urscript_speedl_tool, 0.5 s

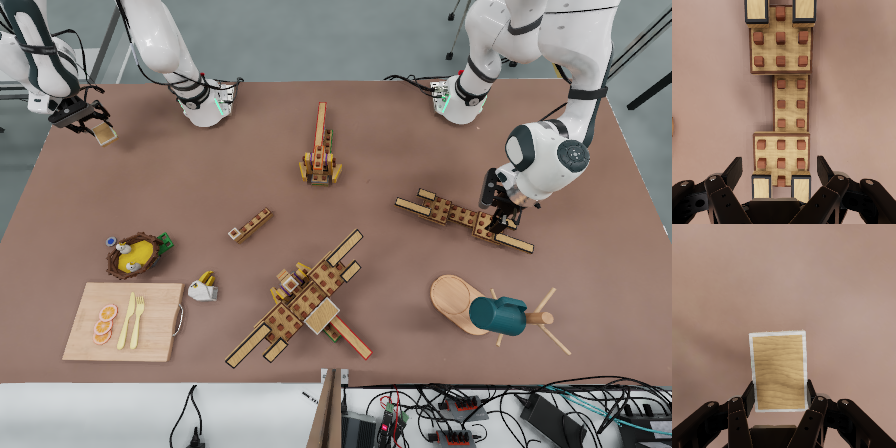R -908 842 695, 1 100 1, -80 1 -61, 64. L 493 847 327, 1 100 -1, 37 1 93, 89. Camera 939, -2 94 34, 100 2 0

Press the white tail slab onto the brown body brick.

speedl(in_tool([0.117, -0.006, -0.009, 0.00, 0.00, -0.03]), a=5) # right
rq_move(189) # right
speedl(in_tool([0.000, 0.000, 0.000, 0.00, 0.00, 0.00]), a=5) # left
rq_move(0) # left
